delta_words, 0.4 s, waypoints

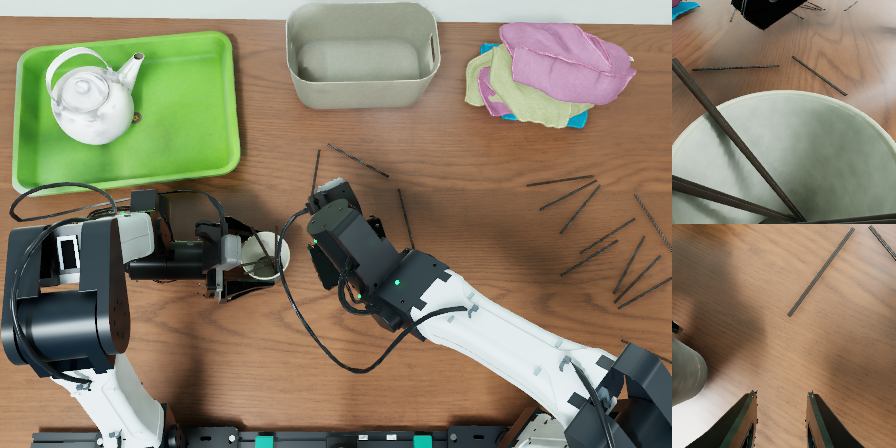R 19 787 255, -28 78 56, 90 1 44, 21. L -80 840 230, 97 23 7, 7 0 -100, 67. Camera 904, 3 94 33, 100 -3 0

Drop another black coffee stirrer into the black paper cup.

R right 45 up 20 away 41 tipnear 15 cw 5 tipright 3 open 1 L close 1
